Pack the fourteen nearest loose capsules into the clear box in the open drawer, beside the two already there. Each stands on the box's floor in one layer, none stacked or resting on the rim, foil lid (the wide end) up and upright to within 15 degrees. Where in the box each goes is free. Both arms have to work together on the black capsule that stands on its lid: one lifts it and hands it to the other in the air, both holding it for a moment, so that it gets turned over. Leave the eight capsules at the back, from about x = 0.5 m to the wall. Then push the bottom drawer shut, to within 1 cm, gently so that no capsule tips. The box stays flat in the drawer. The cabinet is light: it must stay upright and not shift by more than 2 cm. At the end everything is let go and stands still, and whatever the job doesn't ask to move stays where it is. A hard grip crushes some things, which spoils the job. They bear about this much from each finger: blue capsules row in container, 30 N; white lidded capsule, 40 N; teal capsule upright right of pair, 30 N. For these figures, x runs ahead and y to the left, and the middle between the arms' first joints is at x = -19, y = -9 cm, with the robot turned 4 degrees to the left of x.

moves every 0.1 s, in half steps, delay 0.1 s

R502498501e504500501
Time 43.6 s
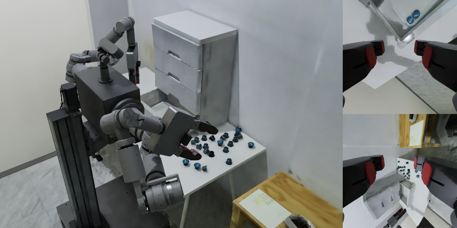C534 R535713518562563548447578466106e480700431 L441768737501600501488501401106e395706749

R505494511505494503500e517506500 L506498495
R512488518510490507500e536512501 L506498495
R520486527515486510500e555516502 L505498496
R527484534518482516500e570520505
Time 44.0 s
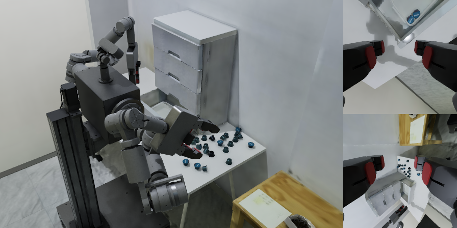C534 R537711520556563554444577468106e487702431 L441768737501600501488501401106e395706749

R537486541521480519500e583524510
R546494545521480525500e593530517
R556506552521478529500e601536527
R562520561521478532500e605544538
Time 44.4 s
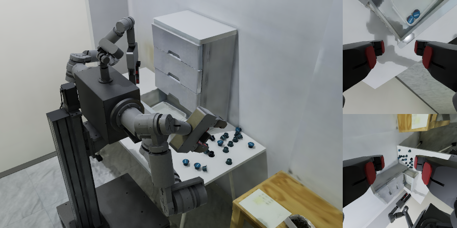C534 R545710528539562568437572471106e502707434 L441768737501600501488501401106e395706749

R564540572519478536500e609552550
R564564582515480540500e602558563
R558578595509478539500e600558576
R545602606505478541500e595564587
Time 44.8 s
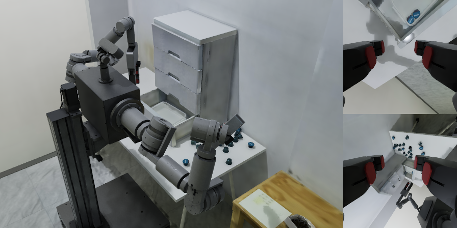C534 R560723545508560580422553468106e525719447 L441768737501600501488501401106e395706749

R527622617501476540500e583568598
R504640623496476537500e571570604
R479646623493474534500e557568609
R457648619490474532500e543564612
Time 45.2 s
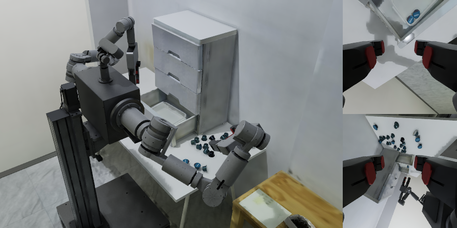C534 R562750570478559578417530454106e540732467 L441768737501600501488501401106e395706749

R436646611488474528500e531560612
R420636603485472524500e520554610
R413624588486474520500e510544603
R411606574487476515500e501540592
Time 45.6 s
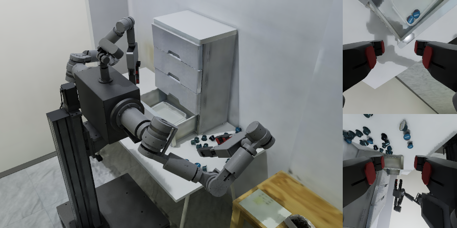C534 R547780590454561564423509437106e545743488 L441768737501600501488501401106e395706749

R417588559489478512500e498532579
R429570545491480509500e495524565
R446548531495486504500e494518547
R467526518497492500500e496512527
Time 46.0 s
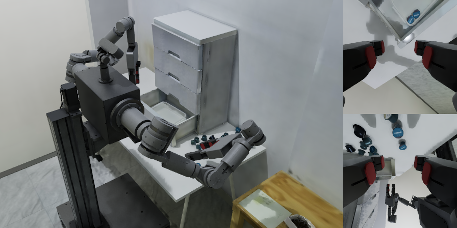C534 R533795598442562553432498427106e545748501 L441768737501600501488501401106e395706749

R486508510e499504512
R497498505
R499496504
R499496504
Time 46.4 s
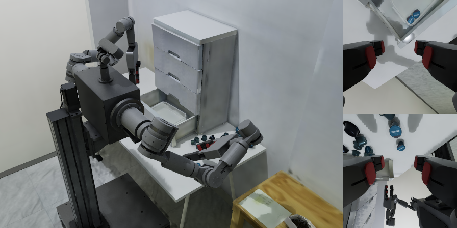C534 R531796599441562552433498426106e544750504 L441768737501600501488501401106e395705749

R500496503
R500498503
hold
R499504502502498504500 L508500496500496500500
R499510502504496505500 L515500489501494498500
R497524500507494510500 L536500474503486495500e511482498
R494534501514492515500 L551500463503478495500e523478492
R490542503514490518500 L566498451503474492500
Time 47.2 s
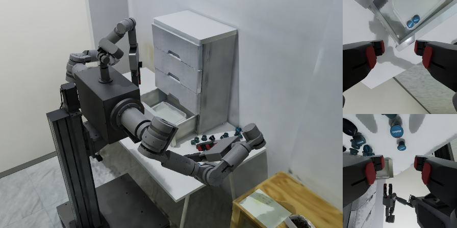C534 R531801600435554553436499423106e545749508 L448769732503600503499503400106e399704748

R489546502513488519500 L574498447504472491500
R488540506511492513500 L575500446503470490500
R487536511507496507500 L574500447503470490500
R485534511504498505500 L574498447503470490500
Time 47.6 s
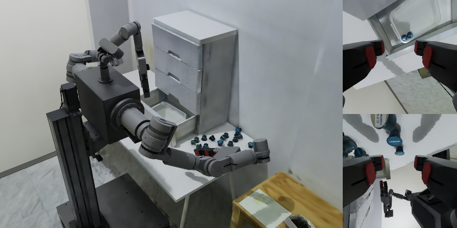C534 R528810600427543553441498419106e547746517 L463769722509599507521505402106e410702742

R485530511 L575498446501472491500
R486526510 L575498446501472491500e569510444
R486526510 L575498446503470490500e570518437
R490520507 L568500450503472490500
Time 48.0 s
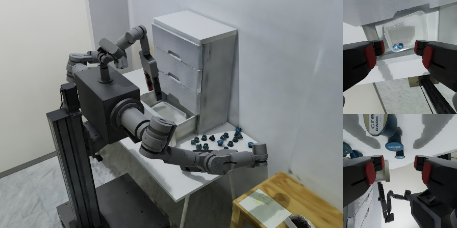C534 R525814603426542553441498419106e547746521 L477768712514598510539504408106e421702734

R494514505 L561500455501476491500
R495508504500500500495 L542500469499484494500
R496504502500500500495 L527498480499490494500e527520465
R499502502500500500489 L513498492e519524474
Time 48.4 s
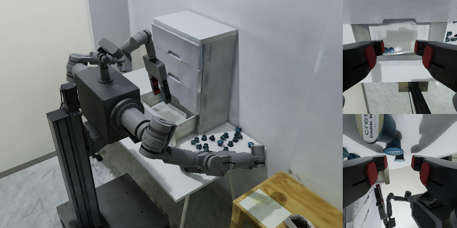C534 R524817603426542553441498419097e546746522 L488768704518598513553502415106e429703725

R499502502500500500489 L502502497
R499502502500500500489
R496502502500500500489
R495502504501500498489
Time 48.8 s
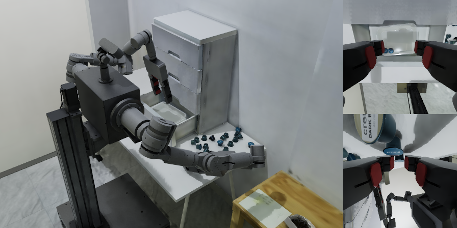C534 R524817604426542553441498419058e546747522 L489768704518597513555501416106e431705723

R495504504500500500489
R496504502500500500489e498502503
R494504501500498500489
R496502502500500500489
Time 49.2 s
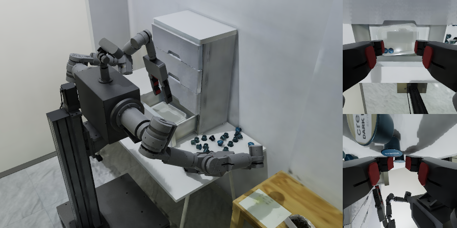C534 R522818604426542553441498419028e545748521 L489768704518597513555501416106e431705723

R499500502500500500491
R501494498500500500496
R505490496500500500494
R511478491500500500494
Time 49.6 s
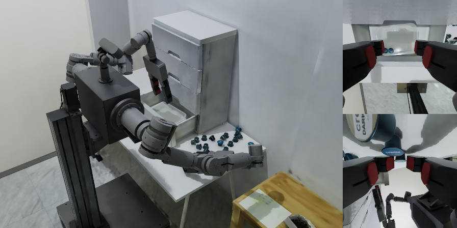C534 R522818605426542553441499419019e545748521 L489768704518597513555501416106e431705722

R518468488500500500495 Le505506493
R520462485 Le505506493
R520462485
R515474489
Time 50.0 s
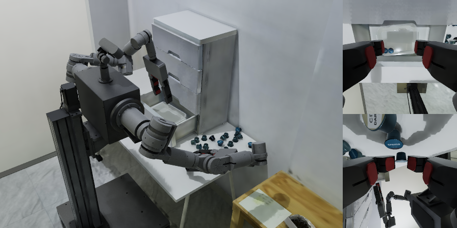C534 R526811602426542553441499419013e547746519 L489768704518597513555501416106e431706722

R509484494500500500505
R504492498
hold
hold
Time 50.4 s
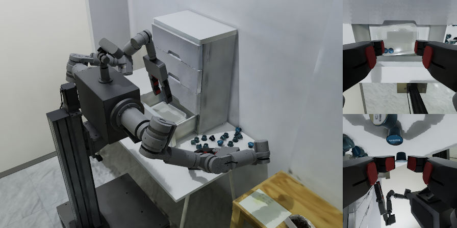C534 R528808601426543553441499419012e548745519 L489768704518597513555501416106e431706722

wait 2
L497498508
L492498514
L485496524
L478492534
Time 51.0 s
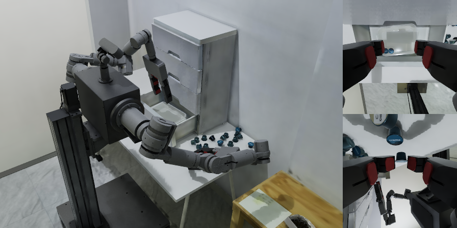C534 R528808601426543553441499419012e548745519 L488768705519597513554501416106e431706723

L482494529
L486496520
L493498510
hold
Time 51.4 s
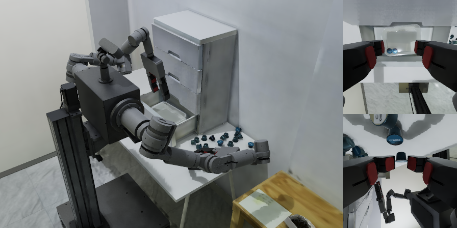C534 R528808601426543553441499419012e548745518 L485767710518597513554501416106e428706726

hold
hold
R500490503498502499508 L505502489497502500500
R500480507498502496500 L512502476496502499500
R502458521494510488500 L529506449489504495500
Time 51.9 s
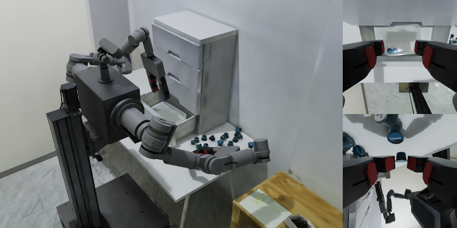C534 R528806602427544553441499419012e546747515 L485767709518598512554500416106e429707725

R506444533487516481500 L543508425484506491500
R506430546481522474500 L552510407480506491500
R511426557479526471500 L557510396477506491500
R510424561480530469500 L560510391475506490500
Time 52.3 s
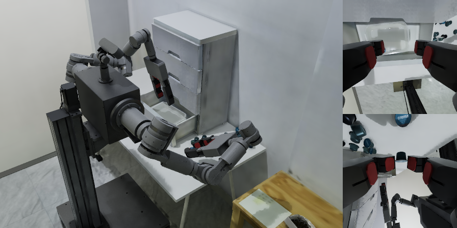C534 R529792611444562556429500429012e545749509 L496769691525597498549485414106e431711722

R510424561479530468500 L560510391476506488500
R508434562482526470500 L558504391478508489500
R508446562485524472500 L556496390478508489500
R502480556491518479500 L552484389478506489500
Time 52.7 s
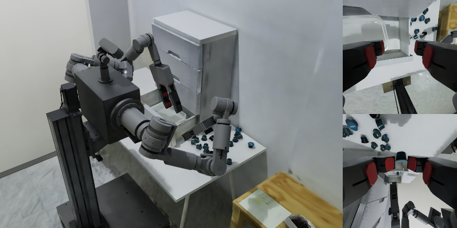C534 R531779624471579555417508445012e549742516 L508770668532593480543467416106e434716716

R494508550495510487500 L549476390478506489500
R494520533496504495500e483516542 L548476392480506491500
R493520520e479524529 L547478396481506492500
R496510512 L541492414485504494500
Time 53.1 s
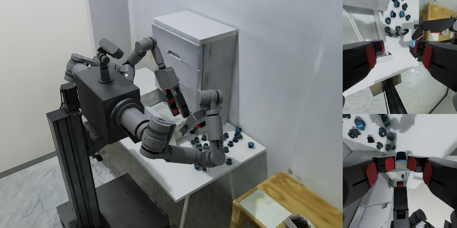C534 R530781632478581554415511449012e549740525 L518765646537586466537452420106e437718710

R499504502 L535506434489504495500e502502497
L522514462495502497500e497496510
L512516479
Re491512509 L506510495
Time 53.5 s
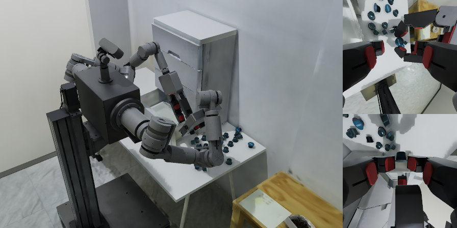C534 R530782632478582554415511449011e547742527 L523767635539583461534447422106e438719707

Re491512509
hold
hold
hold
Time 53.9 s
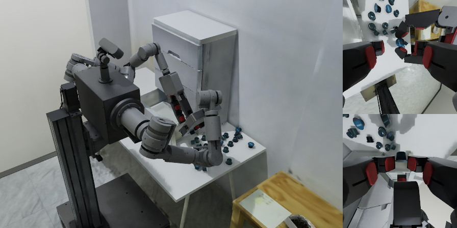C534 R530781632478582554415511449011e547742528 L523767635539583461534447422106e438720707

L502506497
L507510493
L518524488
L524534483e501502498
L525540479500500500495e501504496
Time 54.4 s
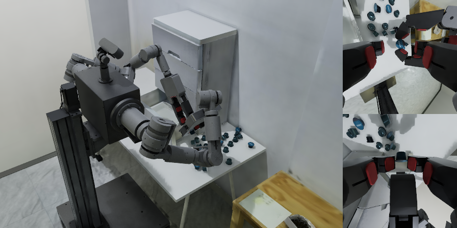C534 R530781632478582554415511449011e547743528 L527772633539584461534448422106e438721706

L526540481500500500495
L522536483500500500493
L513532485500500500493
L508520489500500500493
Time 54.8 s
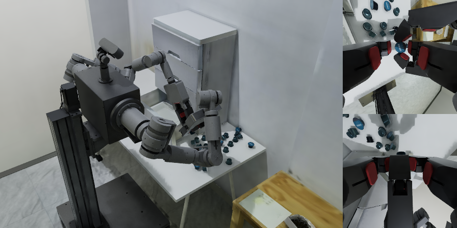C534 R530781632478582554415511449011e547743528 L531780630539583461535447422094e438722704

L505512493500500500493
L503506495499500502493
L504504498500500500493
L501502498500500500493
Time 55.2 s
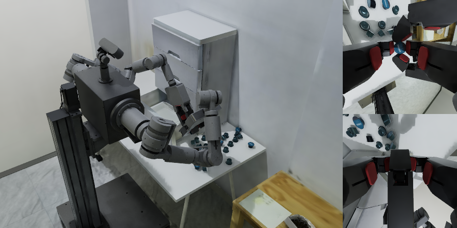C534 R530781632478581554415512448010e547743528 L532782629538584461534448422046e439723703

L501502498500500500493
L501504498500500500493
L501504498500500500494
L501504498500500500493
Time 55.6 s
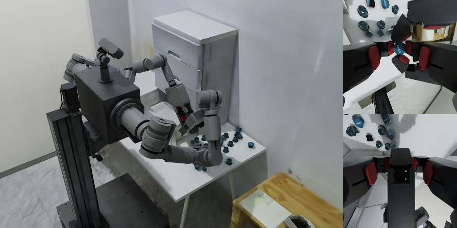C534 R530781632478581554416512448009e547743528 L532782628539583461534448422022e439723703

L503504500500498500495
L503502500499498502496
hold
hold
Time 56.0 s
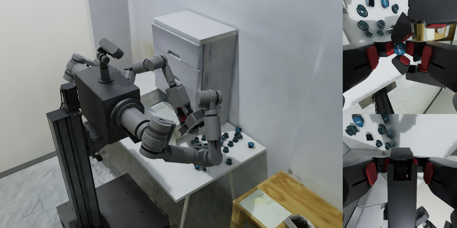C534 R530781632478581554416512448008e547743528 L532783628538584461534448422013e439724702

L500500500498500499507
hold
hold
hold
